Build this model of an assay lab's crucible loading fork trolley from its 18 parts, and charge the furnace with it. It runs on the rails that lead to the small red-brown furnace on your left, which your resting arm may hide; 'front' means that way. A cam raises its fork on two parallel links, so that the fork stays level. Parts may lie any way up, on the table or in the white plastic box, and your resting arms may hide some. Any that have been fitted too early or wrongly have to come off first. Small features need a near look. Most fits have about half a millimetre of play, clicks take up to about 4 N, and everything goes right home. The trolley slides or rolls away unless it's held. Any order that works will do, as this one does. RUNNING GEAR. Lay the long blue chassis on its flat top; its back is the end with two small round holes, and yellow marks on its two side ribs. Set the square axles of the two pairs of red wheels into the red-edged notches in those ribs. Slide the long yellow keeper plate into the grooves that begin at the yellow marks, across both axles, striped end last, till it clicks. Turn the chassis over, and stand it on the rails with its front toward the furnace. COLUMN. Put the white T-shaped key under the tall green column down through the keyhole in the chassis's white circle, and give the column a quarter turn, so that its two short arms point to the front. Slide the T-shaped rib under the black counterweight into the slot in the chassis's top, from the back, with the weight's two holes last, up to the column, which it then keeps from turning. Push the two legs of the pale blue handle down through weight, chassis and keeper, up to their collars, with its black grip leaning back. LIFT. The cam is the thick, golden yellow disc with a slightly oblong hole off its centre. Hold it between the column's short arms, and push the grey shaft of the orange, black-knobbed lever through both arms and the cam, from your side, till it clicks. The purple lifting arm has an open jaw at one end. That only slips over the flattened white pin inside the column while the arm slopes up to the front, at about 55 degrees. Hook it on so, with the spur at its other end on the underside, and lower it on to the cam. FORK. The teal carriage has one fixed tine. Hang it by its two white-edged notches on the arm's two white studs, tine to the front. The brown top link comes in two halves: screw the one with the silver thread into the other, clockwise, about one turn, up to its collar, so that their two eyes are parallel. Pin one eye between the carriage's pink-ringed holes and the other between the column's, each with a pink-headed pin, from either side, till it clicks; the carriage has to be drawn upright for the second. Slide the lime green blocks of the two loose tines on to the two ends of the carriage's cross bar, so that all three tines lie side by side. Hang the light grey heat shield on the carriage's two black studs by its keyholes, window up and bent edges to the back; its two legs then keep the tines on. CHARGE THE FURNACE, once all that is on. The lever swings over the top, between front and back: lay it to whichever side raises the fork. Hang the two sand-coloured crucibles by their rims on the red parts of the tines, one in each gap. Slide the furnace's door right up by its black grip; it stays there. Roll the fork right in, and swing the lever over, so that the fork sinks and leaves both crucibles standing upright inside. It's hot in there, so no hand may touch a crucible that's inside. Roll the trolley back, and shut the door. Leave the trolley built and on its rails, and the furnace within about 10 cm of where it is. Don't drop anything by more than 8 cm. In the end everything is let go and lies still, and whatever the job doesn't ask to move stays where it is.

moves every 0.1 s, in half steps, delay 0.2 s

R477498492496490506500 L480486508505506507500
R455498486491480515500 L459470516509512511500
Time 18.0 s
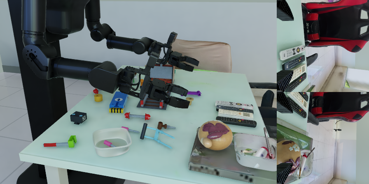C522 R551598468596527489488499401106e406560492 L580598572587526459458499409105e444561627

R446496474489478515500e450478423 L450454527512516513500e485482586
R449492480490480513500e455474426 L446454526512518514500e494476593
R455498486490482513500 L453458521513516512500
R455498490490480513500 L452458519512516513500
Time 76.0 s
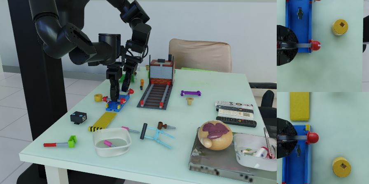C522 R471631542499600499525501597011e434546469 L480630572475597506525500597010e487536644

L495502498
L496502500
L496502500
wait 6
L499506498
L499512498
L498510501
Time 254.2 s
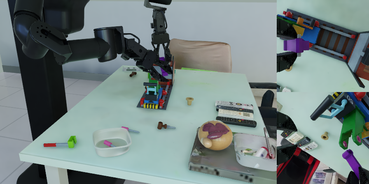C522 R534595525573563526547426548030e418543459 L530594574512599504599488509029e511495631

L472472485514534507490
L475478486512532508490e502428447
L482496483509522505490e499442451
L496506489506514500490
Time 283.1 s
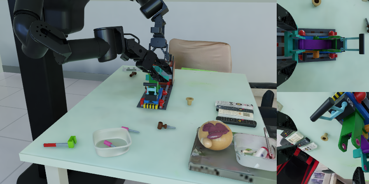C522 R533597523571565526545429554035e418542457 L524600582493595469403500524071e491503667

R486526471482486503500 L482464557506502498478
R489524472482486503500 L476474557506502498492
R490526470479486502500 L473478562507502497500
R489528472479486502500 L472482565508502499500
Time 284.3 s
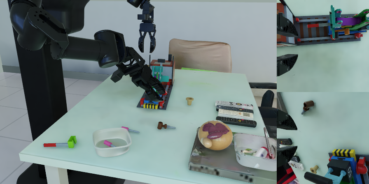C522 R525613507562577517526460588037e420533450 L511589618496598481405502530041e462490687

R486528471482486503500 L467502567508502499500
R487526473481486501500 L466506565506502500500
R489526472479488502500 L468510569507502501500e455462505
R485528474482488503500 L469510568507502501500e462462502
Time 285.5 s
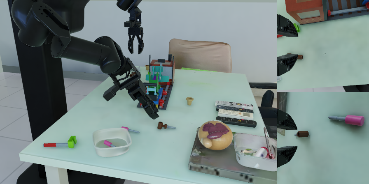C522 R518627492557582503502496600037e423530448 L494602656500600495407502536041e442478691

R494512490493494503500 L482564531503500501500
R496506495 L483564533504500500500
L483560528
L486550525
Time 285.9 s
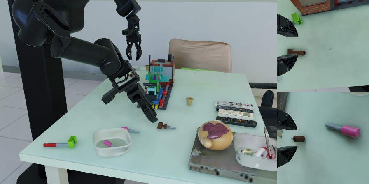C522 R517629490556583501499500600037e423530448 L492613662500600497407501536041e446481691

L489540522503502501500
L492532516
L492526512
L494522511
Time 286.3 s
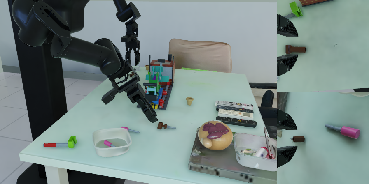C522 R517629490556583501498500600037e423530448 L490622666500600498407501537041e450485690

L495514509
L496512506502500499500
L498512505
L497514508
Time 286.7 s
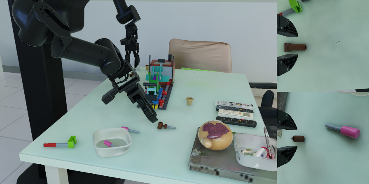C522 R517629490556583501498500600037e423530448 L489626668500600499407501538041e452487690

L497514510
L497514508
L497508503
hold
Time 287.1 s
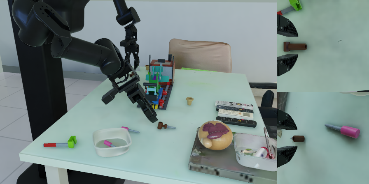C522 R517629490556583501498500600037e423530448 L488629669501600499407501538041e454488690

hold
hold
R513514501 L498518501
R523526504499498498500 L498534501
R520526501 L496532501
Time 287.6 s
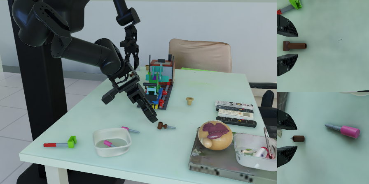C522 R518629490556583501498500600037e424530448 L488630669501600499407501538041e455489689

R514522497 L497524503
R514518497 L499522503
R512516497 L499518503
R510514498 L499516503
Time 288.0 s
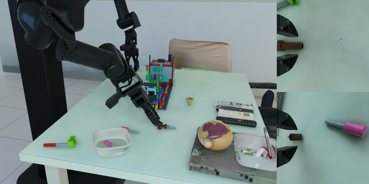C522 R522635491556583501497501600037e427533451 L488636669500600499407501538041e459493688

R507510497 L501510502
R507508495 L501510502
R509510496 L501514504
R509512496 L499516503
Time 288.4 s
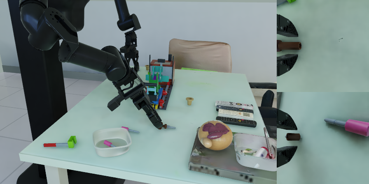C522 R523637491556583501497501600037e428534453 L488639669500600499407501538041e461495687

R507508497500500500462 L498508501503500501460
R503504497500500500462 L498502501503500501460
R500500496500500500472 L500500500500500500470
R499500498500500500482 L502500499500500500482
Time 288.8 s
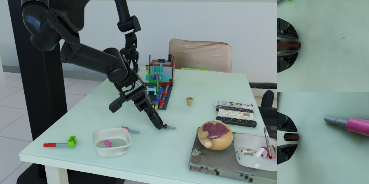C522 R524638491556583502497500600023e429535454 L488641669500600500407500537025e462497687

R500500496498502501482 L500500500500500500482
R500500496498502501482 L500500500500500500482
hold
hold
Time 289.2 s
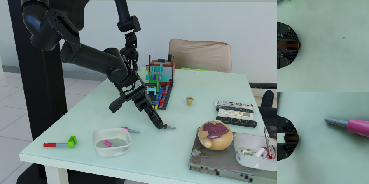C522 R524638491556583501497501600018e429535454 L488641669500600500407500538019e461496687

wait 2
R500474500 L500470496
R498446501 L500442494
R489436509505496502490 L505442470494502496490
R473442518509494507490 L505456444489504494490
R464448519509494507490 L501462433487504494490
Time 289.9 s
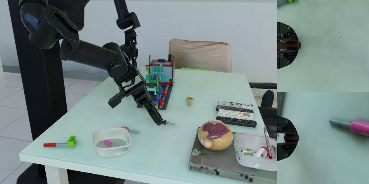C522 R523632491555583502497500600018e428532451 L487634668500600500408500538019e458492688

R463448521511494506490 L502466435487504494490
R458450524512494508490 L501468433487504494490
R460450525510494509490 L500468431487504494490
R477468513506496504490 L502480458492502497490
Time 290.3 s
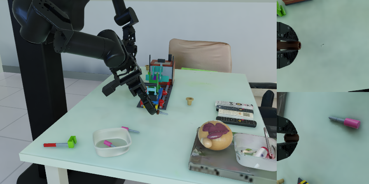C522 R514621496549587512493491599018e424526445 L486626653503599489409507541019e454489690

R477470513506496504490 L503480460491502495490
R461462520510496509490 L504476445489504494490
R458452525513494510490 L500470431487506494490
R478470511506496504490 L502480458492502497490
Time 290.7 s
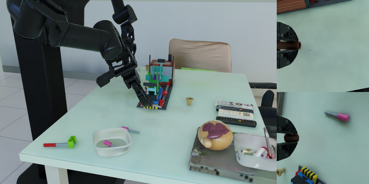C522 R508615500544588518491485598018e422522442 L486623644505598483410512542019e452487690

R477470513506496504490 L502480458492502497490
R461462522510496509490 L502476445489504494490
R458454524510494509490 L502470430486504493490
R477470512506496504490 L501482461494502496490e510496498
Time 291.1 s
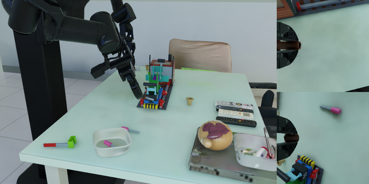C522 R501608504538589525489477597018e419518440 L485618633507597476412517544019e452487690

R477470512506496504490 L500482457492502497490e512498497
R463462519510494509490 L496476441490504496490
R456454524513494510490 L495470429487506494490
R476470514506496504490 L499482455492504497490
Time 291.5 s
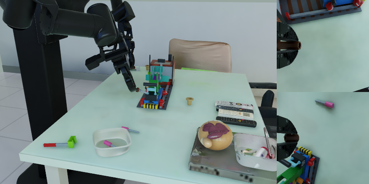C522 R492600509530589533487470594018e417514437 L485613621510594468413524544019e454487690

R476472514506496504490 L501482454490504497490
R463462521510496509490 L502476441488504496490
R458454524511494511490 L499470427487504494490
R475472512506496504490 L502480456492502497490
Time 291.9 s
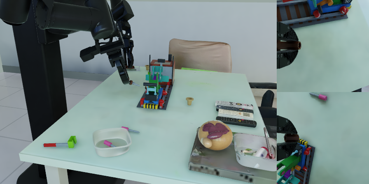C522 R485593513524588540486462592018e415510436 L484609610511591461415529545019e455488689

R477472512506496504490 L499480455492504497490
R463462519510496509490 L500476442489504494490
R458456524512494508490 L498470425484506493490
R475474512506496504490 L497482456492504497490
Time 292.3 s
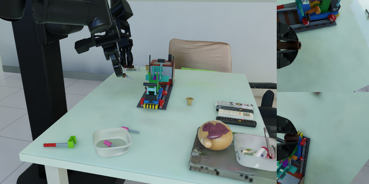C522 R479587516519587545486457589018e413508435 L484606601512589456417533544019e457490689

R474472515507496506490 L498482458492502497490
R461462522510496509490 L498476442490504496490
R458456524510494509490 L492470428486506497490
R475474512506496504490 L497480456490504497490
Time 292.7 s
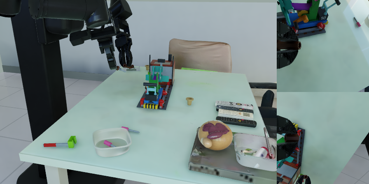C522 R471579521511584553486449585018e411505434 L483601589514584448419540544019e461494687

R480478510505496502490 L500480457491502495490
R470472516507496508490 L500474442489504494490
R466466522510496509490 L494468427486506497490
R481480512503498503490 L502480456492502497490
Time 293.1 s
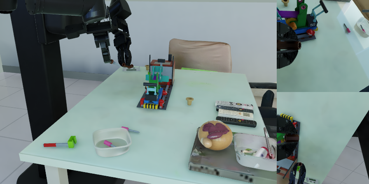C522 R466574524506582557486444582018e410503433 L482598580514581443421544543019e465498686

R489488511503498503490 L501480454491504495490
R492488516506498504490 L498476441490504496490
R490486519506496504490 L497468428487506494490
R492492512 L499478455491504495490e510526487
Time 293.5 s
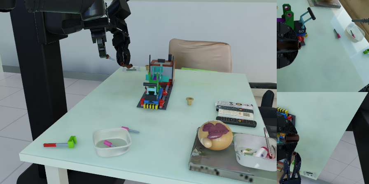C522 R461569528502579561486440579018e410502433 L481593567514576436424549541019e470503682

R506504509 L500480457490502496490e507528486
R513510510 L495478446488502498490
R515512511 L498476441490504496490
R510506504e507518506 L499478451491504495490
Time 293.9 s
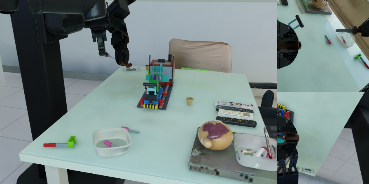C522 R461569530500578562486438577018e411503434 L481589558515571431426554540019e474509678

R504502500e501514504 L500480457492504497490
L501482465492502497490
L504488477
L504492483497500499490
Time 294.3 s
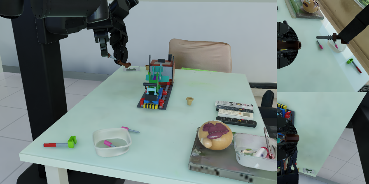C522 R463570531500578562486438578018e413506434 L480584547514566426428559538019e479514673

L502492484497502499490
L502492484497502497490
L503494486
L503494486497500499490
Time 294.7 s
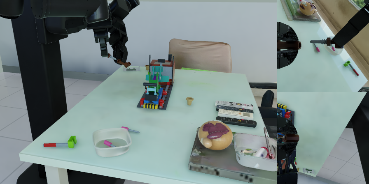C522 R463570531500578562486438578018e413506434 L479583544514564424429560538019e480517671

L505494485
L504494488497500499490
L504496494e494506500
L504498499
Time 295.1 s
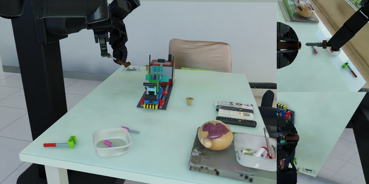C522 R463570531500578562486438578018e413506434 L479582541514563423429561537019e481518669

hold
L503502503
L505500502
L505500502
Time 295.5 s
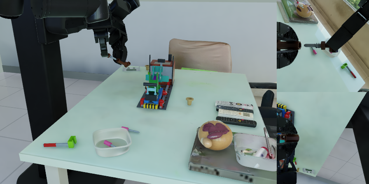C522 R463570531500578562486438578018e413506434 L479582541514562423430561537019e480519669

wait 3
R500502500
R501502497502502499490
R504504500
R508506503
R511506506
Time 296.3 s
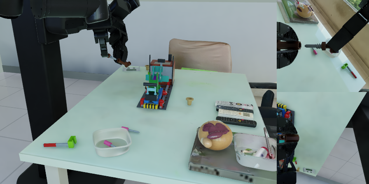C522 R463570531500578563486438577018e413507434 L480582541514562423430561537019e480519669

R511508506
R511508506
R511506506
R511506506
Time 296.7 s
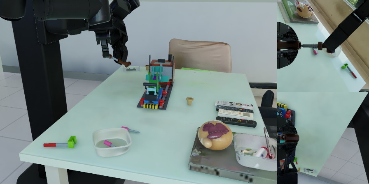C522 R465572532500578563486438577018e414508435 L480582541514562423430561537019e480519669

R512508508
R509506505
R508504503
R510506503
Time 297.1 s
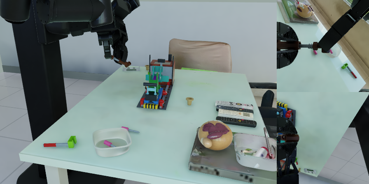C522 R466573534500578563486438577018e416510436 L480582541514562423430561537019e480519669

R510508504
R510508504
R512508504
R513506506
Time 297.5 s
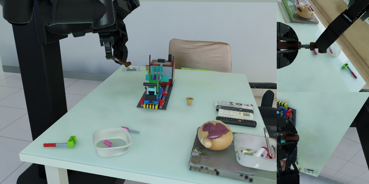C522 R468574535500578563486438577018e418511437 L480582541514562423430561537019e480519669

R510506504
R508506503
R507506501
R507506501
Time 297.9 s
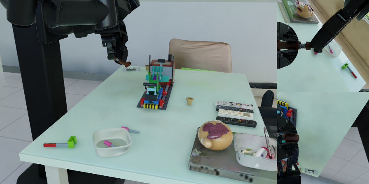C522 R469575536500578563486438577018e420513438 L480582541514563423430561537019e480519669

R507506501
R508506503
R507504501 L497498497
R500500500 L496496495
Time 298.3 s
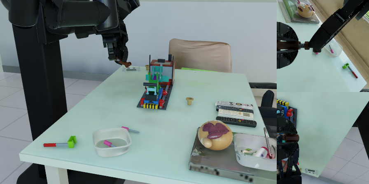C522 R470575537500578563486438577018e420514438 L481583542515563424429561537019e480519670

R500500500 L493494494
L494496496
L496496495
L496496495
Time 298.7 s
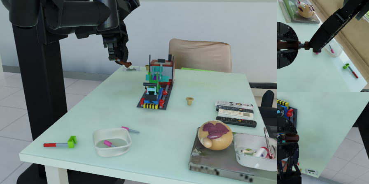C522 R470575537500578563486438577018e421514438 L481583542515563424430561537019e480519669

R503500501500500500540 L494496496
R502500499500500500540 L496496495
R500500500500500500535
R500500500500500500518 L505508507
R500500500500500500506 L504506505
L504504505
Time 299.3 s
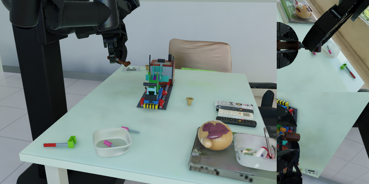C522 R470576537500578563486438577054e421514438 L479581540514562423430561536019e480519669

L501504504
hold
hold
hold
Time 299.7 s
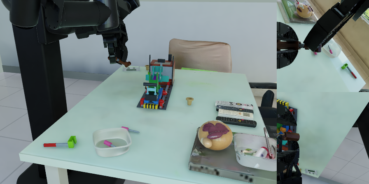C522 R471576537500578563486438577057e420514438 L480582541514562423430561536019e480519669

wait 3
R500500500503512490500
R501500497507522480500
R488498498509524479500
R487498499507526480500
R486498502507526480500
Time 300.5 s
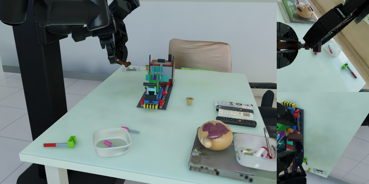C522 R472575536515575564488437577057e412510436 L480582541514562423430561537019e480519669

R484500502508524482500
R482502503508524484500
R482502503510526483500
R480502504510526483500
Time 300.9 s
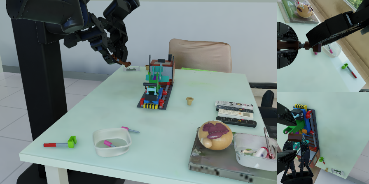C522 R473574535540567562491435576057e398502434 L480582541514562423430561537019e480519669

R480506504508524484500
R483506505508524484500
R483506505510526483500
R484510502477494470500
